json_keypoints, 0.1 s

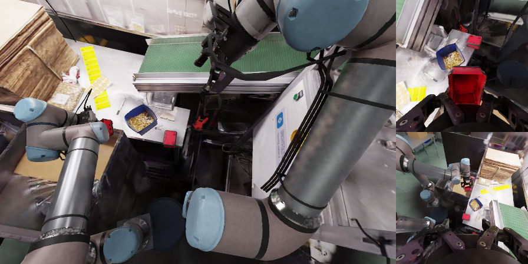R 380 -119 639, 9 43 -90, 99 -9 6, 88. L 495 294 215, 15 -29 -94, -99 -6 -14, 76. Camera 80 2 980, 38 -21 -90, -24 -96 12
{"right": {"points": [369.6, -171.4, 746.9, 326.9, -114.7, 636.2, 433.9, -124.2, 642.3]}, "left": {"points": [476.8, 329.6, 328.5, 447.8, 291.3, 208.5, 542.5, 297.3, 222.0]}}

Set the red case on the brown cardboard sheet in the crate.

{"right": {"points": [369.6, -171.2, 746.6, 326.9, -114.6, 635.9, 433.9, -124.0, 642.0]}, "left": {"points": [480.2, 400.6, 249.0, 472.0, 395.4, 126.2, 526.7, 399.8, 135.0]}}
